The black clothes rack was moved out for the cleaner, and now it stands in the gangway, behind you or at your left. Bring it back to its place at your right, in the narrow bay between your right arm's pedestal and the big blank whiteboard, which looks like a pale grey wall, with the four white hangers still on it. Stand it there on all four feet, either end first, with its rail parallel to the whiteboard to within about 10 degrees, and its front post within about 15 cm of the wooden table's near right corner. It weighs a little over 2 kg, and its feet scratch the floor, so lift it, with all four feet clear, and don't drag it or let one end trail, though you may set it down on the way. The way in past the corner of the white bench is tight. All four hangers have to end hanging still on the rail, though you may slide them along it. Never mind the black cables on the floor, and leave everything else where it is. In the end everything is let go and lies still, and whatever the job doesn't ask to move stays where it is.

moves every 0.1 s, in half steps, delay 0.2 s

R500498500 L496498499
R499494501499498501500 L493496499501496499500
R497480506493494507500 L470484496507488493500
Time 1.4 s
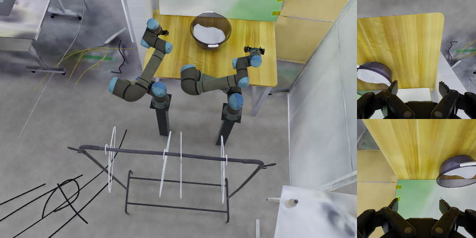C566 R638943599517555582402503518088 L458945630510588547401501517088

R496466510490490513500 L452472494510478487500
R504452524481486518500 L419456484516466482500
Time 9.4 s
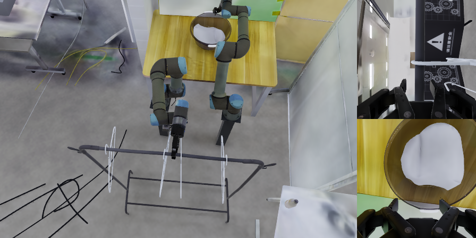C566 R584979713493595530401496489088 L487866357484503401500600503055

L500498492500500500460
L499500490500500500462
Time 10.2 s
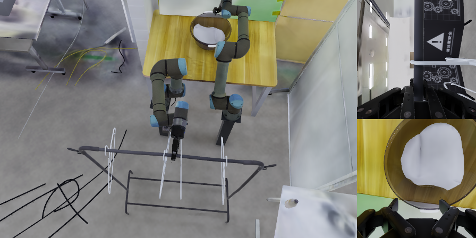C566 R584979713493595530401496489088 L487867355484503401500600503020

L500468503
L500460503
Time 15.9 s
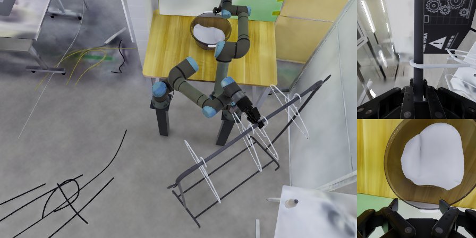C566 R584979713493595530401496489088 L607849396553501415500600501020

L580504544500478500490
L577504547501478501490
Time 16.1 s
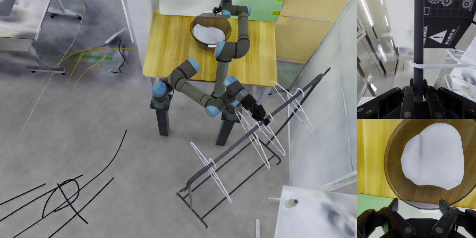C566 R584979713493595530401496489088 L614848400559502419499600502020

L576504549501478501490
L572504550501480501490
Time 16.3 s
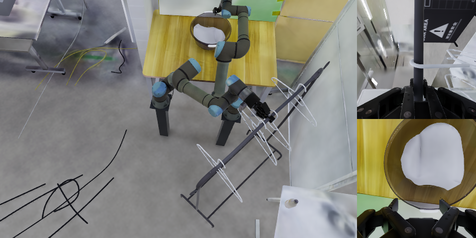C566 R584979713493595530401496489088 L621848404564502423499600501020

L570506549501480501490
L569506550501480501490
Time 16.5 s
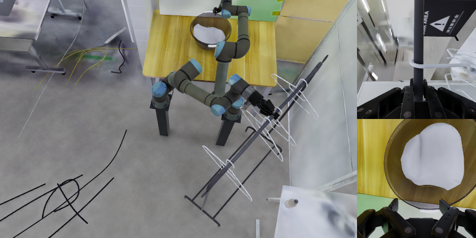C566 R584979713493595530401496489088 L628848409569502428499600502020

L569508550500480503490
L565508549500480503490
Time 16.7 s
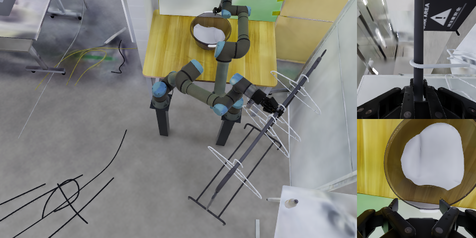C566 R584979713493595530401496489088 L634848414574502433499600502020

L563506547501480501490
L556506546501480501490
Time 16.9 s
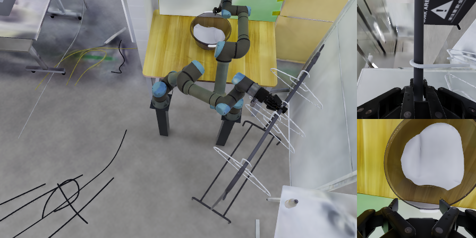C566 R584979713493595530401496489088 L640848418578503437498600502020

L553504546503480500490
L546504541501482501490
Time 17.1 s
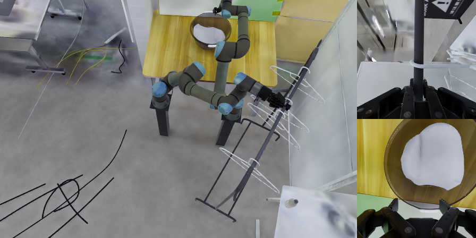C566 R584979713493595530401496489088 L646848423582503442498600501020

L544502538503482500490
L537504534501482499490
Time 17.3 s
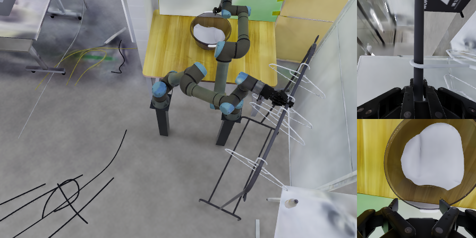C566 R584979713493595530401496489088 L650848427585503448497600502020

L532506530501482499490
L531510528501484499490
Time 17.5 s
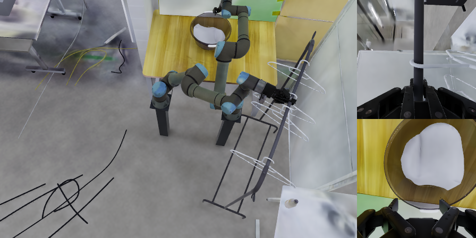C566 R584979713493595530401496489088 L654848431588503452497600502020

L530510524500486500490
L531516523500486500490
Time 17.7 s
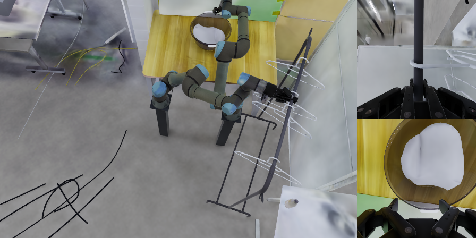C566 R584979713493595530401496489088 L656848434591503458498600502020

L531520520500488500490
L531524520500488500490
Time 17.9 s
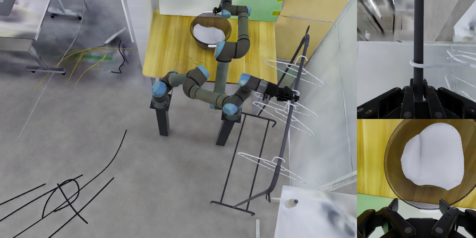C566 R584979713493595530401496489088 L659849436592502462498600502020

L531526517500490500490
L528526514499492501490
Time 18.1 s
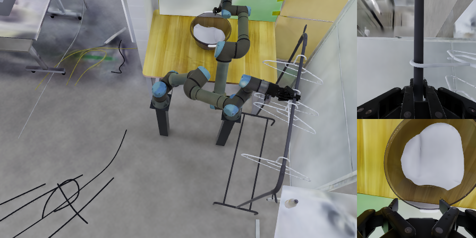C566 R584979713493595530401496489088 L662850438594502465498600502020

L527528513499492501490
L521526510500494503490
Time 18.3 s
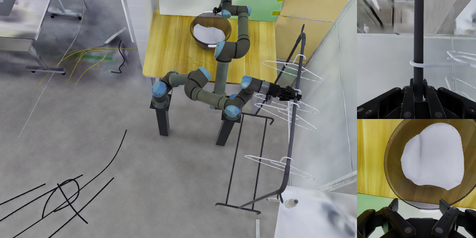C566 R584979713493595530401496489088 L663852439595502468498600501020

L518524507
L514522500500498503490
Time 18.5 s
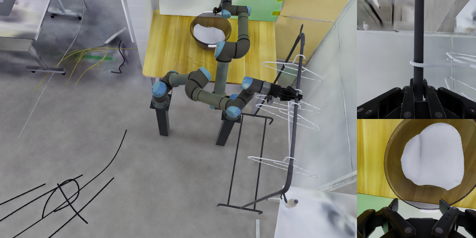C566 R584979713493595530401496489088 L666854441595502470498600501020

L513520496
L507514496
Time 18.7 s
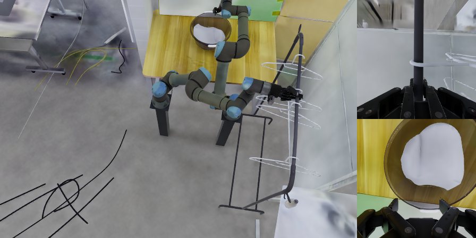C566 R584979713493595530401496489088 L667856442596502471498600501020

L503506494
L501506496
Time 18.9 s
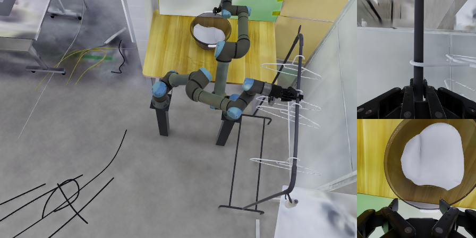C566 R584979713493595530401496489088 L668857442596503472497600500020

L500502497
L501506496
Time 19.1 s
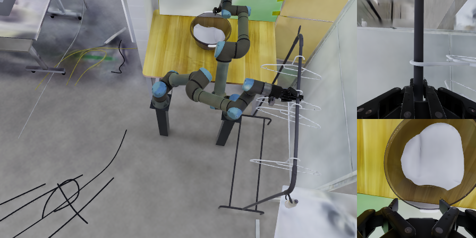C566 R584979713493595530401496489088 L669857441596503472497600500020

L500504497
L500504497
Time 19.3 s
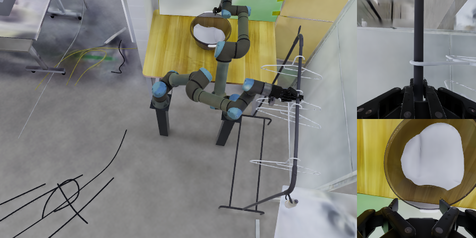C566 R584979713493595530401496489088 L669857441596503472497600500020

L500502497
hold
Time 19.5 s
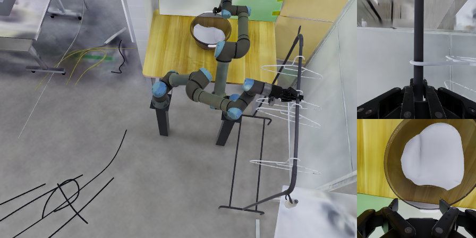C566 R584979713493595530401496489088 L669858441596503472497600500020

hold
L501504499
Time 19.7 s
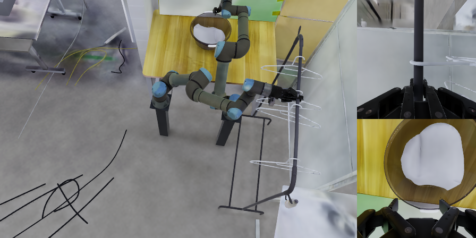C566 R584979713493595530401496489088 L669858441596503472497600500020

L501504499
L501504499
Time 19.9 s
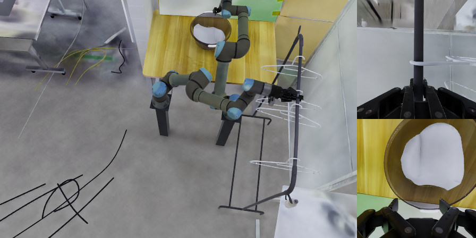C566 R584979713493595530401496489088 L668857441596503472497600500020

hold
hold
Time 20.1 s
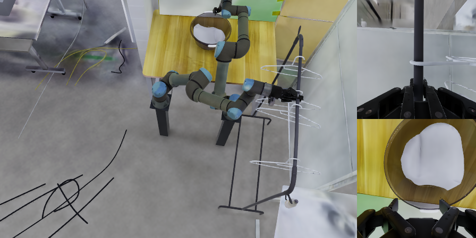C566 R584979713493595530401496489088 L669858441596503472497600500020

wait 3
L500504500
L500506500
L500514500
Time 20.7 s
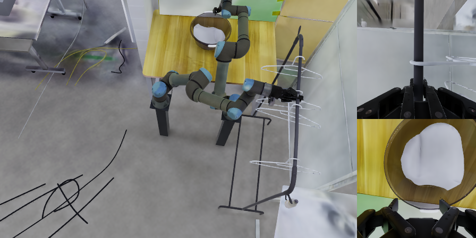C566 R584979713493595530401496489088 L669858441596503472497600500020

L497512503
L497518503
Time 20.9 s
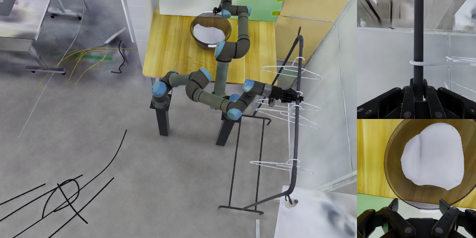C566 R584979713493595530401496489088 L669860441596504472496600501020

L497520503
L496518504
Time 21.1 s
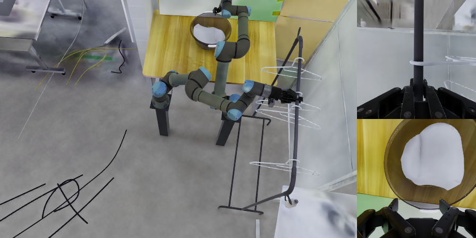C566 R584979713493595530401496489088 L669862441596504472497600501020

L496518504
L496510504
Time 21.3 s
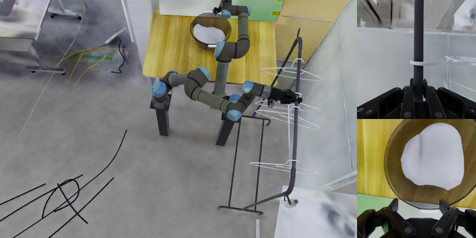C566 R584979713493595530401496489088 L669864441596504472496600501020

L499508501
L500504500
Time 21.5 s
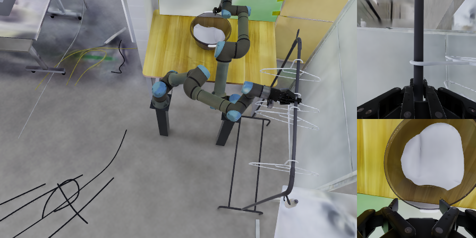C566 R584979713493595530401496489088 L669865441596503472497600500020

hold
hold
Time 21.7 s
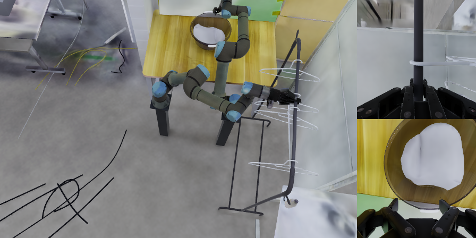C566 R584979713493595530401496489088 L669866441596503472497600500020

hold
hold
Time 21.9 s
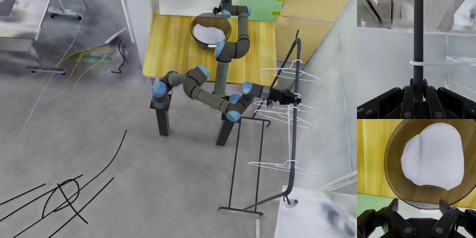C566 R584979713493595530401496489088 L669866441596503472497600500020

hold
L500506500500498500540
L500510500501498499540
L500508500500498500540
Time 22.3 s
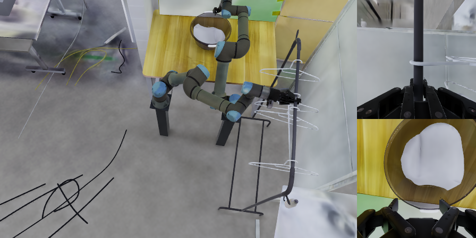C566 R584979713493595530401496489088 L668866441596503472497600500020

L501512499501500501540
L500510497501500501540
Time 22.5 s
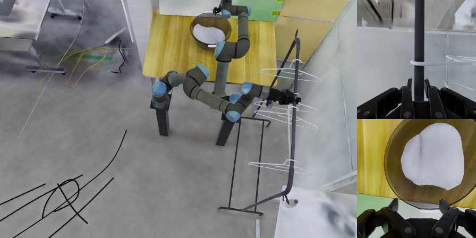C566 R584979713493595530401496489088 L668866441596502473498600500029

L499508499501500501532
L492508500501500501519
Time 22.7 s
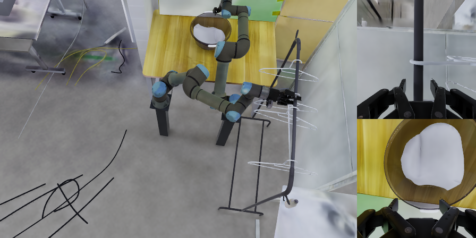C566 R584979713493595530401496489088 L668866442596502473498600500062

L484510501501500501507
L465508507
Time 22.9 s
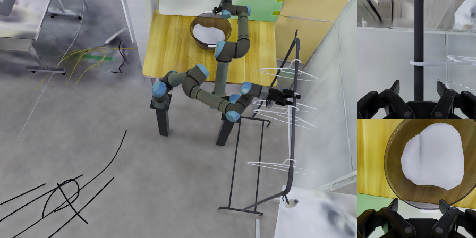C566 R584979713493595530401496489088 L667866442596502473498600500084

L450508510
L433508515
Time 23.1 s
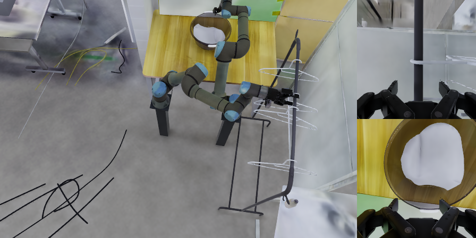C566 R584979713493595530401496489088 L665866442596502473498600500088

L428506518
L431506518
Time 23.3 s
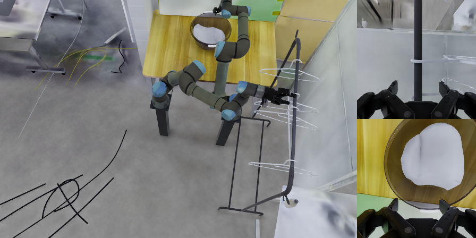C566 R584979713493595530401496489088 L660866444596502473498600500088

L436506515
L455506511
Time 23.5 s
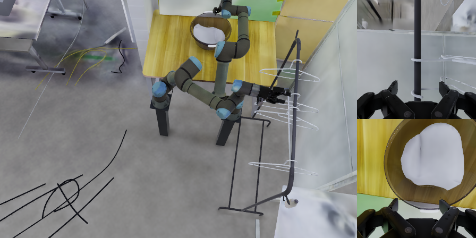C566 R584979713493595530401496489088 L653866446596502473498600500088

L467506507
L489508500
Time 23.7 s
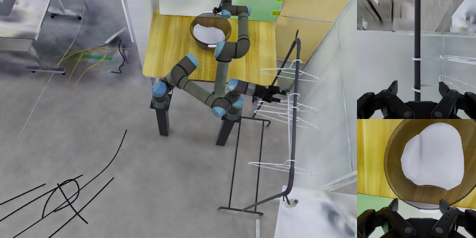C566 R584979713493595530401496489088 L647865447596502473498600500088

L497510497
L504510496
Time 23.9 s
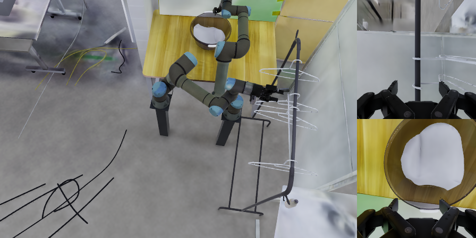C566 R584979713493595530401496489088 L644865448596502473498600500088

L504510496
L504510496
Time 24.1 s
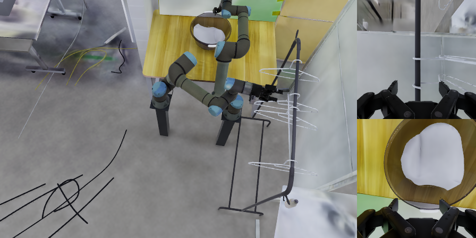C566 R584979713493595530401496489088 L644865448596502473498600500088

L504510496
L504510496
L503508497
L501504499
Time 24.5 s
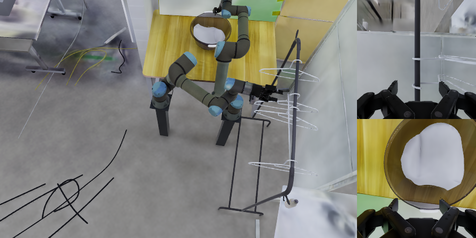C566 R584979713493595530401496489088 L644865448596502473498600500088

hold
hold
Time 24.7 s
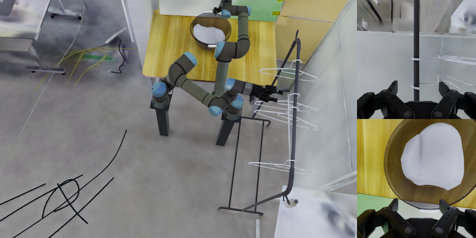C566 R584979713493595530401496489088 L644866448596503473497600501088

hold
hold
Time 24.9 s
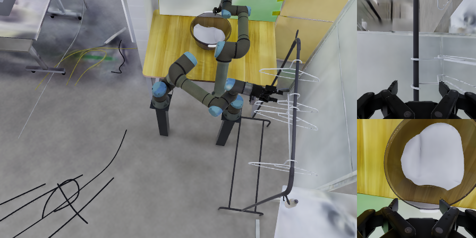C566 R584979713493595530401496489088 L644866448596503473497600501088

hold
hold
